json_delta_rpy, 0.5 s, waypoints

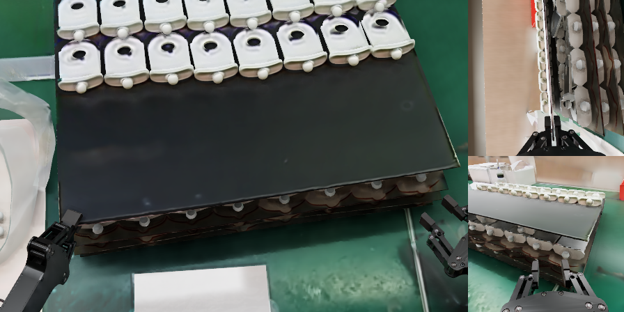R 384 -245 96, 85 52 -13, 52 -85 1, 31. L 418 200 118, 87 -47 -12, -13 0 -99, 4. Camera 118 40 905, 42 -5 -91, -11 -99 0

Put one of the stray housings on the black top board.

{"right": {"position": {"x": -0.1, "y": -0.1, "z": -0.2}, "grip": 0.43}, "left": {"position": {"x": 2.7, "y": 0.9, "z": 23.1}, "rotation": {"roll": -0.2, "pitch": 3.6, "yaw": 0.0}, "grip": 0.00}}
